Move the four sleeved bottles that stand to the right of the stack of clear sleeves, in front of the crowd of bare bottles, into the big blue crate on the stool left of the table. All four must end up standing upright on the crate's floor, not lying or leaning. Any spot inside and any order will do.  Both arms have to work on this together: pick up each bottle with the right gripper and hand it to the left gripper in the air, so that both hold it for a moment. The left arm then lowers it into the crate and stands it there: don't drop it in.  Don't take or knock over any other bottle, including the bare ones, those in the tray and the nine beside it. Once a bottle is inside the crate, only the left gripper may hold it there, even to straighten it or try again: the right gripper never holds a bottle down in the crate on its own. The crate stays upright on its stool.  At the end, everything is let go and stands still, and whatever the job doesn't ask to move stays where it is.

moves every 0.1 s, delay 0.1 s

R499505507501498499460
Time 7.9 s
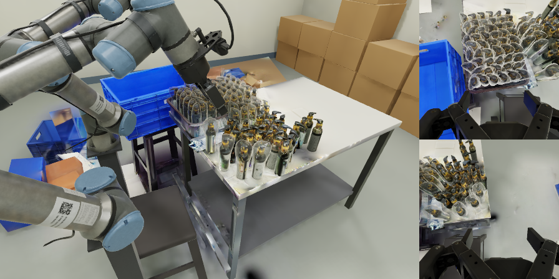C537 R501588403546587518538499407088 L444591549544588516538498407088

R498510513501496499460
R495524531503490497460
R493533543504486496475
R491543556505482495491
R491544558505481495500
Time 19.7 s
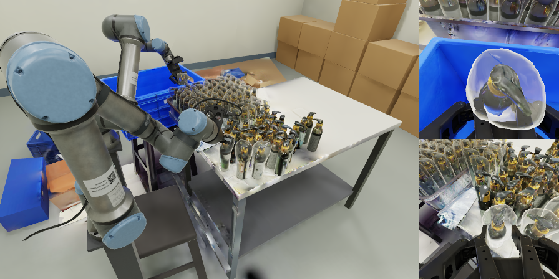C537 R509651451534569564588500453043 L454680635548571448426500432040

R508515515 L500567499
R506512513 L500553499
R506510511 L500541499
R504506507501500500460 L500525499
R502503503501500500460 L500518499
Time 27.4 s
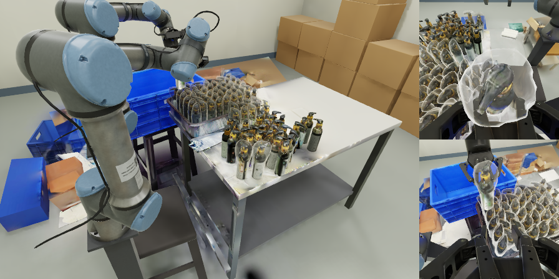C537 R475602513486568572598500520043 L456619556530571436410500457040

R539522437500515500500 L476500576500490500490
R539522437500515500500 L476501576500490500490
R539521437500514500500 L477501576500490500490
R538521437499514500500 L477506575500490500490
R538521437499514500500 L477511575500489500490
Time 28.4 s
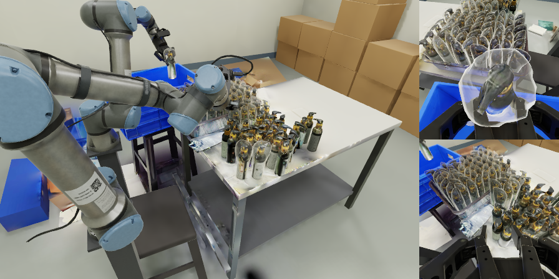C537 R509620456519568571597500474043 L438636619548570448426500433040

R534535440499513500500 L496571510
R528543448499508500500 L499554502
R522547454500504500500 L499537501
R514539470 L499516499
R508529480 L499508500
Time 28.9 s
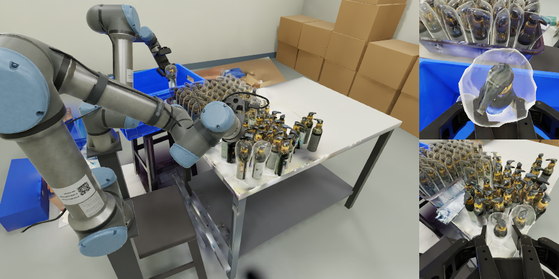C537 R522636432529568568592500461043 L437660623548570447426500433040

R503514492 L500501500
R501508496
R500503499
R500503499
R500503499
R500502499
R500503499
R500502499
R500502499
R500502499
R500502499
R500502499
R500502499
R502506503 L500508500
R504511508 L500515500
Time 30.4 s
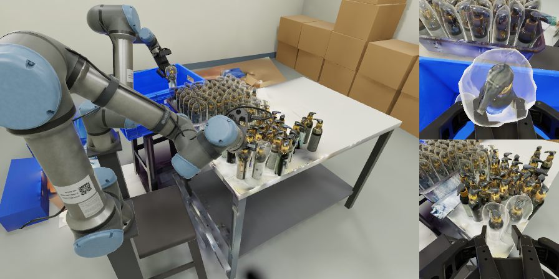C537 R523641429529568568592500461043 L437661623548570447426500433040

R508521520 L500534499
R511528527 L500548499
R512529529 L500564499
R510525524 L500568499
R508518518 L500569499
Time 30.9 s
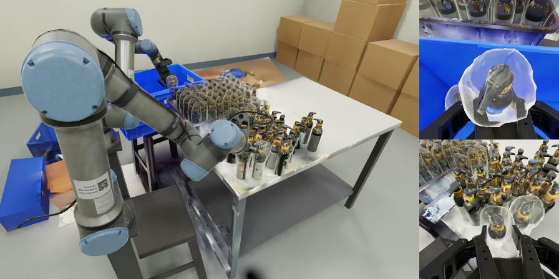C537 R527651439529568567592500461043 L437680623548570448426500433040

R507515515 L500566499
R506512512 L500553499
R505511511 L500541498
R503506507500500500460 L500525498
R502503503500500500460 L500518499
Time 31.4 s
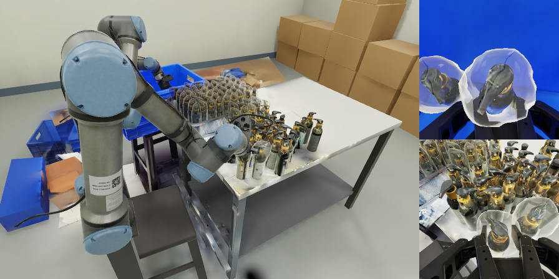C537 R530657445529568567592500461042 L437705623548570448426500433040

R501500501500500500460 L500510499
R500500500500500500476 L500508499
R500500500499500500476 L499503500500500500524
R500501500499500500476 L499502499500500500524
L499500499500500500524
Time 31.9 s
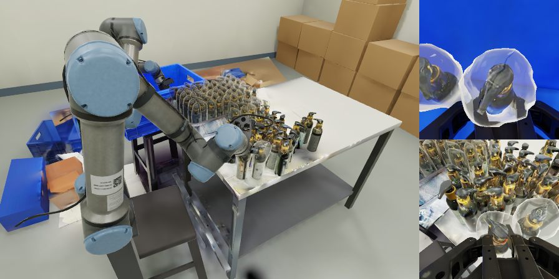C537 R530658445529568567592500461024 L437709623548570447426500433044

L499500500500500500516
L500500500
hold
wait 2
R500492500 L496494504
R500484500 L492488508
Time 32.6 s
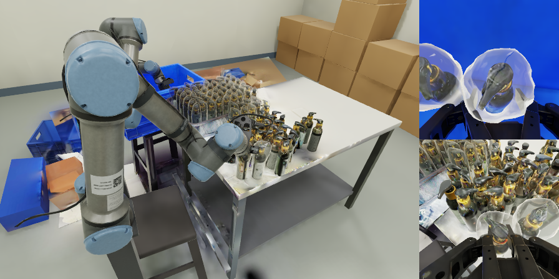C537 R530658445529568567592500461024 L436709623548570447426500433064

R500465500 L484475516
R500452500 L480465521
R499434500 L482449519
R499427500 L489440513
R499421499 L495429506
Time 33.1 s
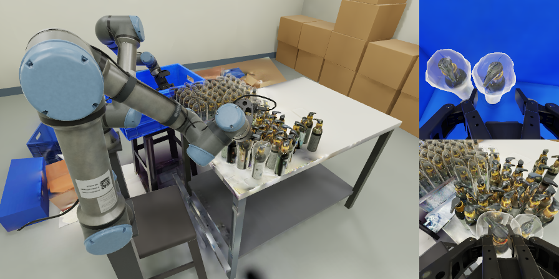C537 R530639445529569567592500461024 L430695629548570447426500433064

R499422499 L498425503
R493424506 L499422500
R488427514 L499423500
R473448534501493500490 L501423497
R464466548501487500490 L502423495
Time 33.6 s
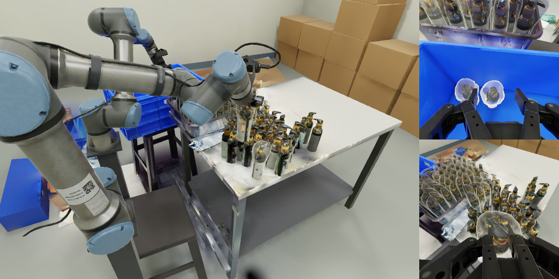C537 R527606448528569567592500461024 L429661630548570447426500433064

R455488560501484500490 L506426484
R455494561500485500490 L509429475
R454502562500486500490 L515438459501504500500
R455502562500486500490 L518445451501509500500
R455502562501486500490 L521459439501511500500
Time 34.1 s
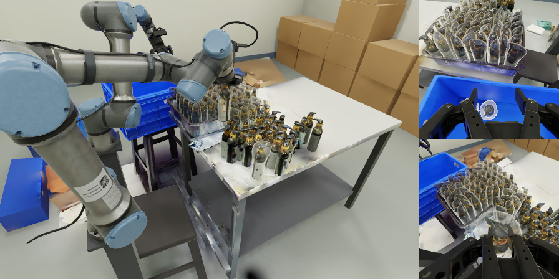C537 R508601474512569572599500483024 L433630620546571446424500435064

R455502561500486500490 L522468435500511500500
R455501561500486500490 L523476431500510500500
R455502562500486500490 L524479431500510500500
R455502562501486500490 L524480429500509500500
R455502562501486500490 L524480429500510500500
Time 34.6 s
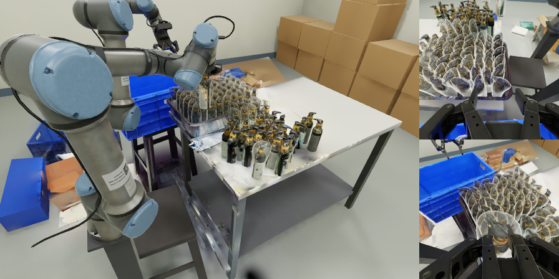C537 R488603502496569573600500505024 L443617590537571440415500448064

R455501562500486500490 L525480430500510500500
R455502562500486500490 L525480430500510500500
R457502558500486500490 L523481434500508500500
R459502554501487500490 L521482437500508500500
R470500540500490500490 L515487454500506500500
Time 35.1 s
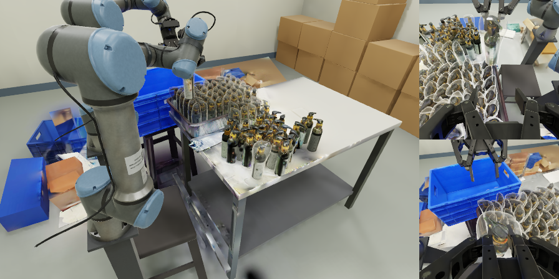C537 R468604530481569570596500527024 L454608559527571435408500461064

R479501528500494500490 L511491467500505500500
R491500512 L505496486
R495499505 L502498493
R500498500
R500498500
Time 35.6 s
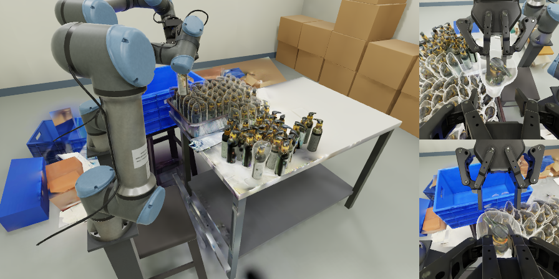C537 R461605539476569568594500534024 L458605548524571434406500466064

R500498500
R500498500
R500498500
hold
L502506495
L504511490
L508521480
L510528474
L510528474
L508523479
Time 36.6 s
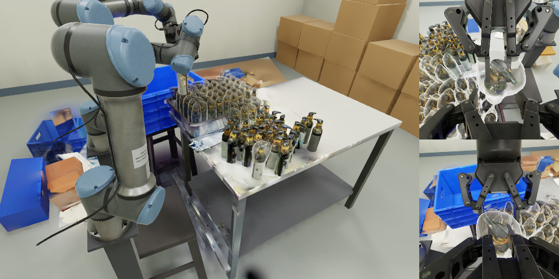C537 R461605539475568569594500534024 L460613541524571433406500466064

L506515485
L505513487
L503507492500500500460
L501504496500500500460
L500501499500500500460
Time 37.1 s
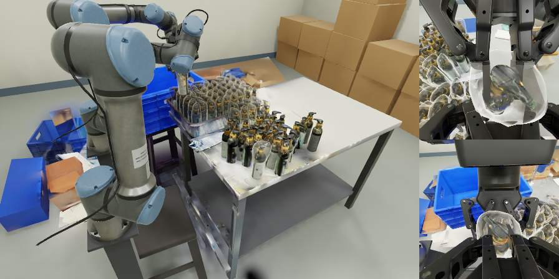C537 R461605539475568569594500534024 L463619535524571433406500466054

L500501500500500500460
L500501500500500500460
L500500500500500500460
R500500500500500500514 L500500500500500500460
R500499500500500500511
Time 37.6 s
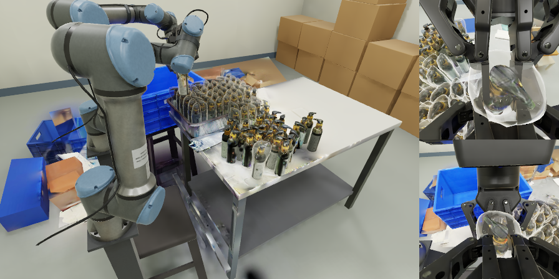C537 R461605539476569569594500534024 L463619535524571433406500466041

R502493494500500500511
R504488488
R515485471500502500508 L496500507500499500490
R523484459500504500508 L492500515500498500490
R537498445500508500508 L481500534500495500490
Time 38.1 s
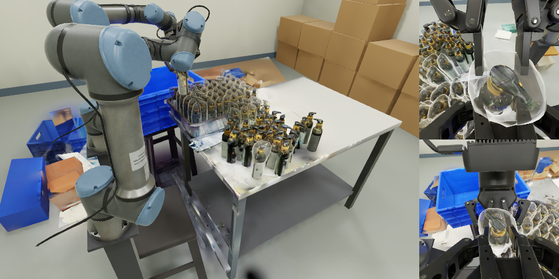C537 R464600533476568569595500533039 L462619536524571434406500466041

R543511442499512500500 L473500548500493500490
R549523439499514500500 L465500562500491500490
R548521440499515500500 L463500565500490500490
R549522439500514500500 L461500568500490500490
R548521439500514500500 L461500567500490500490
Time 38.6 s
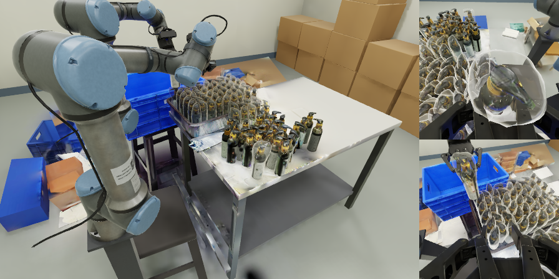C537 R483604507490568573599500514043 L449619559532571437411500454041

R549522439500514500500 L461501567500490500490
R548521439499514501500 L462501567500490500490
R548521439499514501500 L462507566500489500490
R548521439499514500500 L463513566500489500490
R547522439500514500500 L466530560500489500490
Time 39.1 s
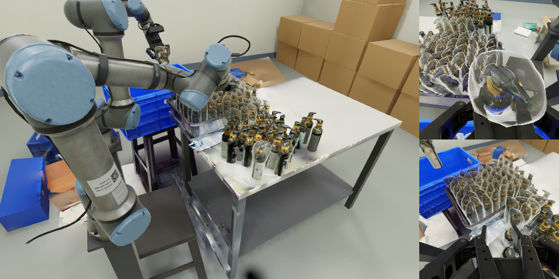C537 R505613479505568573600500492043 L431621590542570443420500440041

R548522439500514500500 L469541555500491500490
R548523439500514501500 L477558540500494500490
R548523439499514500500 L482566530
R545528439499515501500 L491571515
R543533440499515500500 L495568508
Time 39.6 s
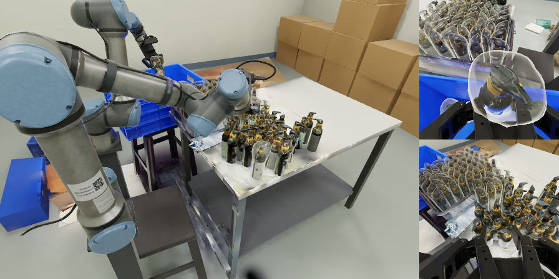C537 R527622452522568570596500471043 L420643610548571448426500432041

R535543446499510501500 L499551501
R529549452499504500500 L499535501
R516542467 L499516500
R510532478 L500508500
R502516491
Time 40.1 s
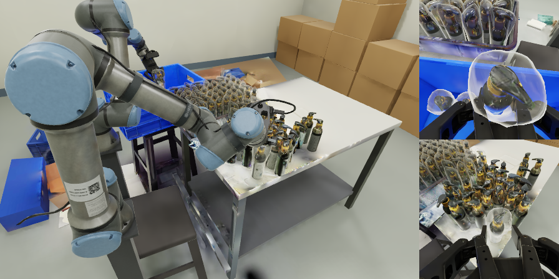C537 R540638431529568567592499461043 L419661611548570448426500432041

R501509496
R499503499
R500503499
R500503499
R499502500
R499502500
R499502499
R500503499
R500503499
R500503499
R500503499
R500503499
R500502499
hold
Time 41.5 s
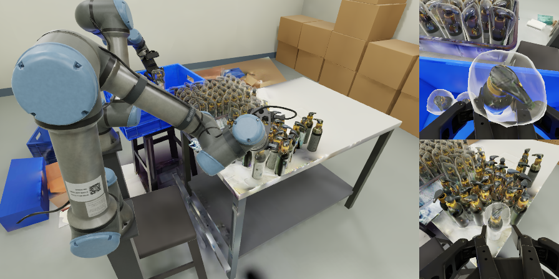C537 R540641429529568567592499461043 L419661611548570448426500432041

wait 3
R501505505 L500507500
R503510510 L500514500
R508520521 L500534499
R511528527 L500548499
R511529528 L500563499
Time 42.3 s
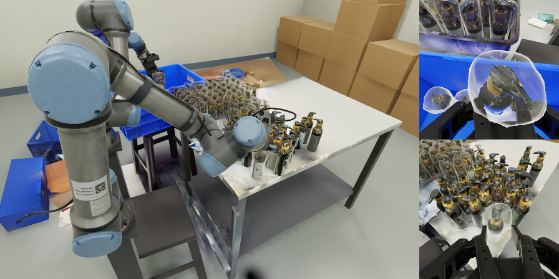C537 R542646434529568567592500461043 L419669611548571448426500432041

R509524524 L500568499
R507517518 L500569499
R506514516 L500567498
R505511512 L500552499
R505511512 L500541498
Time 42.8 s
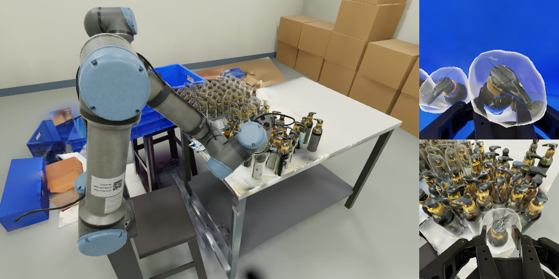C537 R546656443529568567592500461043 L419698611548571448426500432041

R503506507501500500460 L500524499
R501503504501500500460 L500518498
R500499501500500500460 L500510499
R500500501500500500476 L500508499
R500500500500500500476 L500504499500500500524
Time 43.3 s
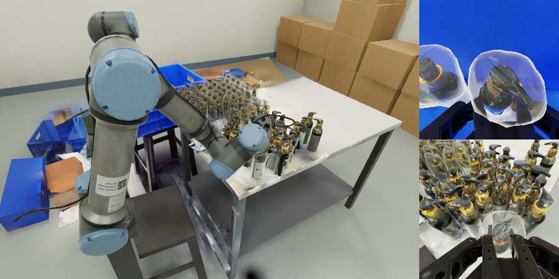C537 R547658445529568567592500461024 L419708611548571448426500432041

R500500500500500500476 L499502499500500500524
L499500499500500500524
L499500499500500500516
hold
hold
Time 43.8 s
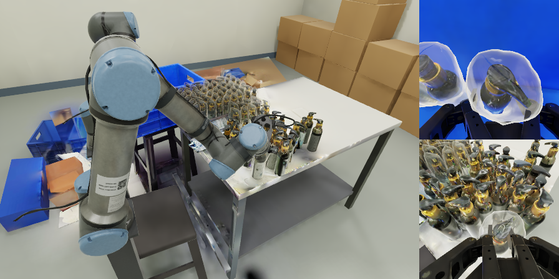C537 R547658445529568567592500460024 L419709611548571448426500432065

hold
R499492500 L496494504
R499483500 L492488508
R499461500 L485475516
R500446501 L481466521
R499428501 L483451519
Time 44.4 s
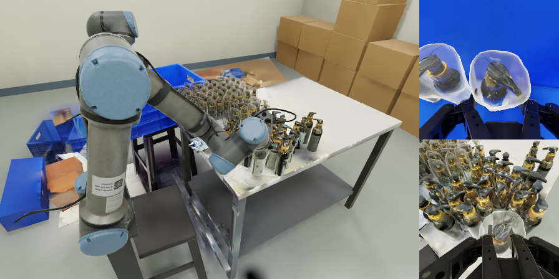C537 R547650445529569567592500460024 L416704614548571448426500432065

R498423500 L489442513
R498417500 L496431505
R498418500 L498427503
R488423511500498500490 L500424501
R478430522500496500490 L500424501
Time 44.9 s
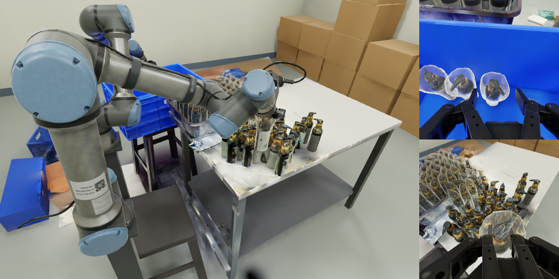C537 R546616445529569567592500461024 L412676619548571448426500432065

R461456541501491500490 L501425499
R453476552501487499490 L503425496
R445496560501485500490 L509427487
R445498560500486500490 L514429480
R445502559500487500490 L522438467500504500500
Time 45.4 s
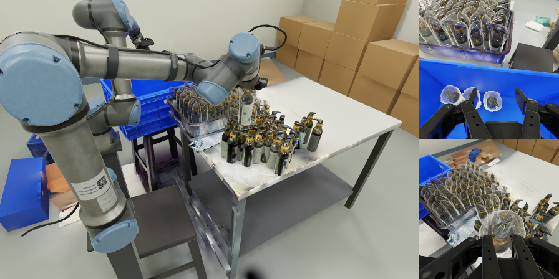C537 R528601465517568571597500476024 L414642616548571448426500432065

R445501560500486499490 L527445460500508500500
R445502560500486499490 L534458449500511500500
R445502559500486500490 L536465445500511500500
R445502559500487500490 L539474440500511500500
R446503559500486500490 L540477440500510500500
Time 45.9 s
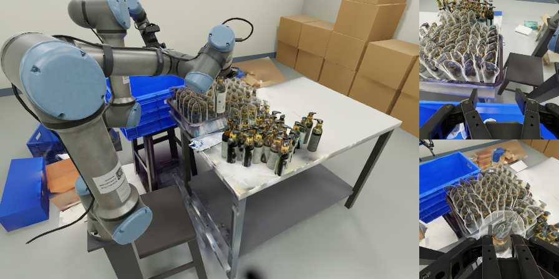C537 R503602492502569573600500497024 L427621596541571442418500442065

R446502560501486500490 L540480439500510500500
R446502560501486500490 L540480439500509500500
R445501560501487500490 L540480439500510500500
R445501560500487500490 L540480439500510500500
R448502557500487500490 L538481442500509500500
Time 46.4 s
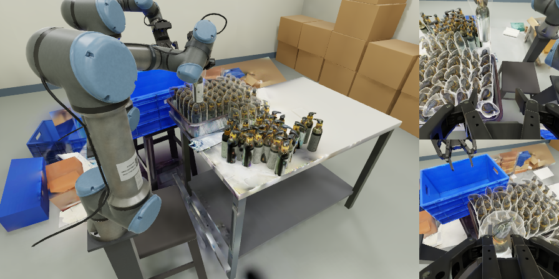C537 R479604519486568572598500519024 L445612568531571437410500456065

R450502555500487500490 L535482445500508500500
R463502540500490500490 L526487460500506500500
R474500528500493500490 L518491472500505500500
R489500512 L508496488
R494499506 L504498494
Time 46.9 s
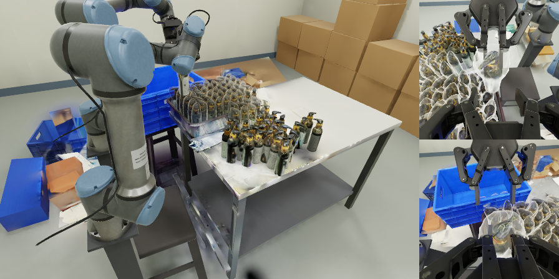C537 R462605538475569569594500534024 L457606549524571434406500466065

L500499500
hold
L502504495
L504509490
L508521480
L510528473
L510528473
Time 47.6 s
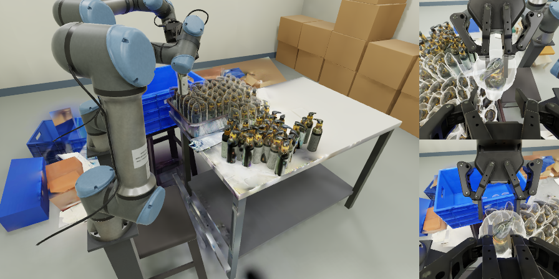C537 R461605539475569568594500534024 L459610544524571434406500466065

L508522478
L506515485
L505513486
L503507492500500500460
L501504496500500500460
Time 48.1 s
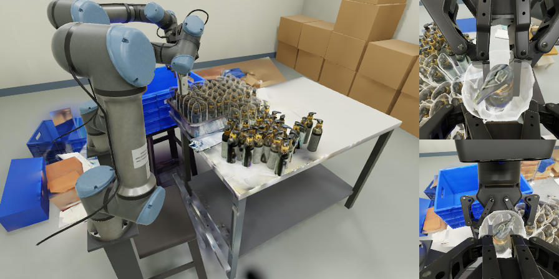C537 R461605539475568568594500534024 L462619536524571434406500466064

L500500499500500500460
L500500499499500500460
L501500499499499500460
L501500499499499500460
L501500500500500500460
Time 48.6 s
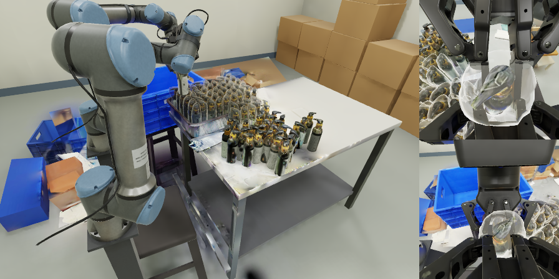C537 R461605539475569568594500534024 L463620535524571433406500466041

hold
hold
hold
hold
R500500500500500500514
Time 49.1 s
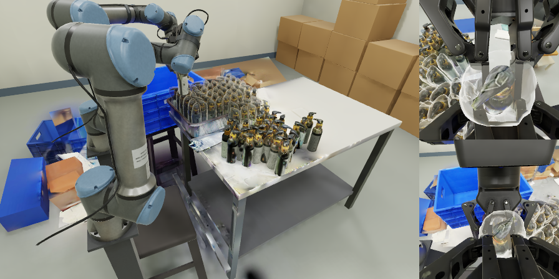C537 R461605539475569568594500534024 L463620535524571433406500466041

R500499500500500500511
R502494494500500500511
R505489488
R511481472500501500534 L494500506500499500490
R516476461500501500535 L489500512500497500490
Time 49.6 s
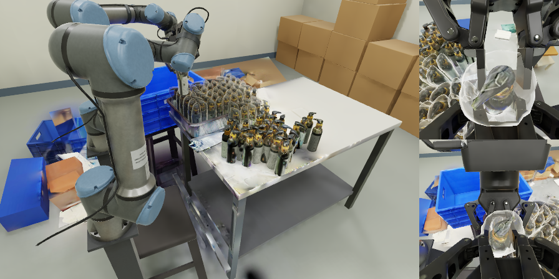C537 R462602537475568569594500535036 L463620535524571433406500466041

R522480444500501500533 L473500527500495500490
R526487436499500500520 L462500538500493500490
R527493433499500500506 L451500549500491500490
R526492437 L449500552500490500490
R519496454 L447499554500490500490
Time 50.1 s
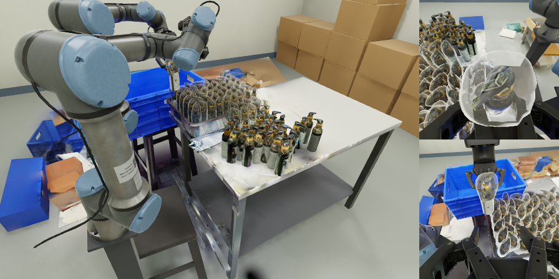C537 R471593511475568569594500534070 L448620550530571436410500457041

R513498468 L447499555500490500490
R506501486 L447500555500490500490
R503502493 L448501555500490500490
R501503499 L448506554500490500490
R501503499 L448511554500489500490
